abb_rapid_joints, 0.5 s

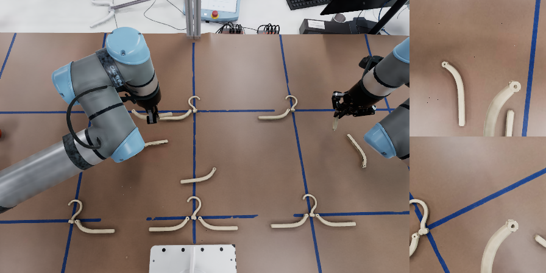R joints 60 -81 103 -85 126 66, 510 -496 138, 0 0 -100, -45 -89 0, 11. L joints -41 -136 -89 -84 -118 204, 518 113 138, 0 0 -100, 99 10 0, 12. Camera 190 -22 798, 36 -3 -93, -3 -100 2
T_ROB_R: MoveAbsJ [59.6,-81.0,103.1,-85.3,126.1,66.0], vmax, fine, tool0;
T_ROB_R: g_MoveTo 11.1;
T_ROB_L: MoveAbsJ [-40.5,-135.8,-89.1,-83.8,-117.7,203.7], vmax, fine, tool0;
T_ROB_L: g_MoveTo 11.5;

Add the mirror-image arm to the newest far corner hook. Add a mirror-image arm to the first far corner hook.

T_ROB_R: MoveAbsJ [58.7,-79.5,99.0,-82.2,125.6,51.5], vmax, fine, tool0;
T_ROB_R: g_MoveTo 0.0;
T_ROB_L: MoveAbsJ [-41.9,-132.0,-88.8,-87.4,-118.6,206.4], vmax, fine, tool0;
T_ROB_L: g_MoveTo 0.0;
